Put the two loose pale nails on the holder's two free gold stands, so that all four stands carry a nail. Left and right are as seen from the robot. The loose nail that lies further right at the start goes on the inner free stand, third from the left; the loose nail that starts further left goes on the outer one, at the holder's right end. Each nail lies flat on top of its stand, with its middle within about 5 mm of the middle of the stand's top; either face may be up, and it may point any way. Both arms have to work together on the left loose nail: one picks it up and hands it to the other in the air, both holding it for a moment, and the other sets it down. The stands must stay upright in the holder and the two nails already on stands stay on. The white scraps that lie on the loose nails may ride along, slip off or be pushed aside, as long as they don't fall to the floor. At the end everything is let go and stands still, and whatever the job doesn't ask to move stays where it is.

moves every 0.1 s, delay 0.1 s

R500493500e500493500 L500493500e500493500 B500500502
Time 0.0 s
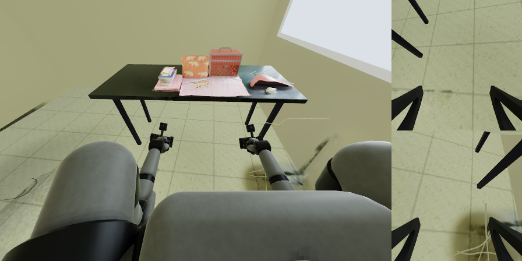C545 R587658382516568572598478499089e574602266 L445656384487566574597522497089e454601267

R500486500e500486500 L500488499e501486500
R500481499e500481500 L500482499e500481500
R500479500e501479500 L500480500e500479500
R501479499e501478500 L500480500e501478500
R501478499e500478500 L500480499e501478500
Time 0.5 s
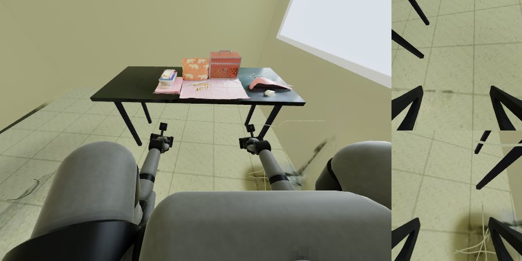C545 R587658382516568572598478499089e574603266 L445656384487566574597522497089e454602267

R501478499e500478500 L500479499e500478500
R501479499e500478500 L500479499e500478500
R500478499e500478500 L500479499e501478500
R500479499e500478499 L500480499e501478500
R500479499e501478500 L500479500e500478501
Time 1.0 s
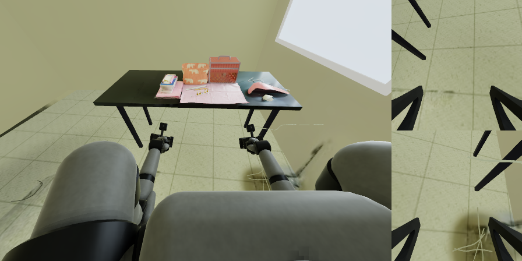C545 R587658382516568572598478499089e574603266 L445656384487566574597522497089e454602267

R500479499e501478499 L500479499e500478501
R501478499e500478499 L500480499e501478500
R501478499e500478499 L500479499e501477500
R501479499e501478499 L500479499e500477500
R500479499e500478499 L500479499e500478501
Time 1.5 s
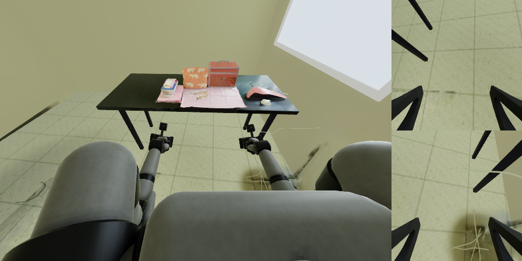C545 R587658382516568572598478499089e574603266 L445656384487566574597522497089e454602267

R501478499e500478499 L500479500e501478501
R501478499e501478499 L501479500e501478501
R500479499e500478499 L500479499e501478500
R501479499e500478499 L500480499e500478500
R500479499e500478499 L500479500e500478501
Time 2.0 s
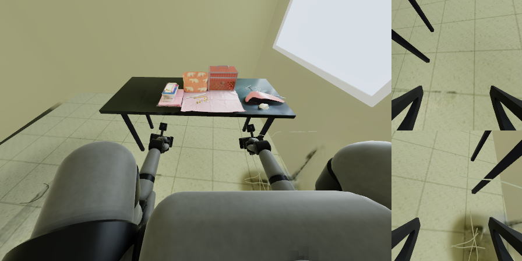C545 R587658382516568572598478499089e574603266 L445656384487566574597522497089e454602267

R500479499e500478499 L500479500e501478501
R500479499e500478499 L501480499e501478500
R500478499e500478499 L500480499e501478500
R500478499e501478499 L500479499e500478500
R500478499e501477500 L500479499e500478500
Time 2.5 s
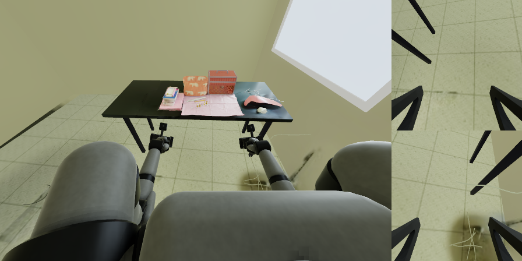C545 R587658382516568572598478499089e574603266 L445656384487566574597522497089e454602267

R501478499e500477500 L500479499e501478500
R501481499e500481500 L501483499e501481500
R501489499e500488500 L500489500e501488501
R501495499e500493500 L500496500e501493501
R502499499e500495500 Le501495501
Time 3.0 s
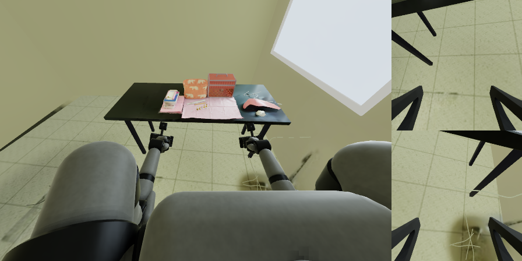C545 R587657382515567572598478499089e574603266 L445655385487566574597522497089e454602267

R502500499e500495500 L500501498e501496500
R502500498e499496500 L501501498e502496500
R501500498 L501501498
R501500498
hold
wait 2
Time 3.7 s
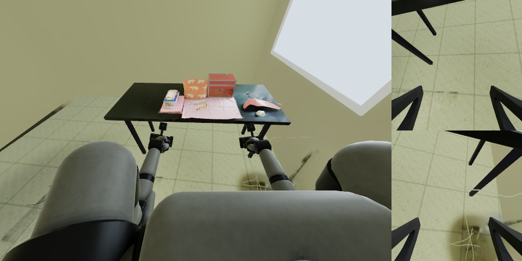C545 R587657382515567572598478499089e574603266 L444655384487566574597522497089e453602267

hold
hold
R484492492500496501460 L506489484499510499460
R467486483499492502460 L511478469498521497460
R450482474498486503460 L509477459496530498460
R444482468497482504465 L508484456494533498465
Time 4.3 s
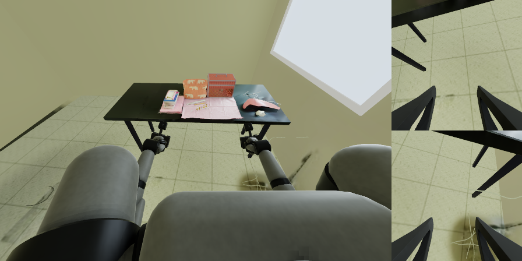C545 R578652378510568573598479507047e576604261 L449648378504566575596519478047e444600259

R443480467496478504481 L504483460495534498480
R443480467496476504494 L505480465497535498494
R443478467496474505500e525489487 L507481466496535498500
R443478467496473505500 L508483466495534497500
R444478467496474505500 L509481467496534497500
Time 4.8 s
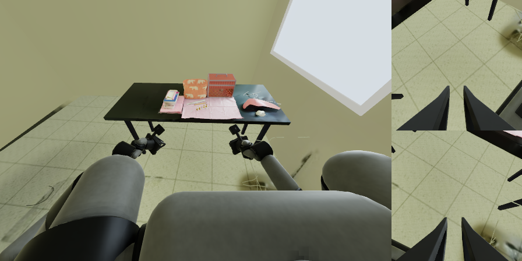C545 R548641362475571566588488546018e586601252 L454638359549570552565510425018e421585248

R443477468496474505500 L507480466496534497500
R445474472498476504500 L507480464496533497500
R446474472498478504500 L506479463495532497500
R452478475498482503500e509484521 L508480466496526498500
R458479480499485502500e505486523 L506482472498519499500
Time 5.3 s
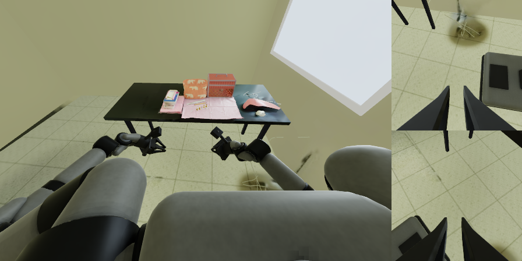C545 R516630343443571542559499581018e594595256 L461626339574567506508500400018e412572248

R468482486500490501500 L502488485500509500500
R472484488500493501500 L502498491499503499500
R483490494500497501500 L500502497
R494493500
R501497503e503495504
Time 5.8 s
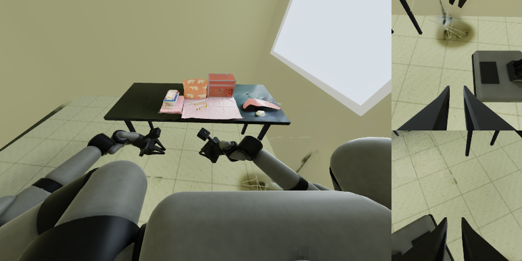C545 R505625337438571534550501587018e594592262 L462624336574567500500500400018e411569247

R500497503e503495504
R500497502
hold
hold
B505499500
B510498500
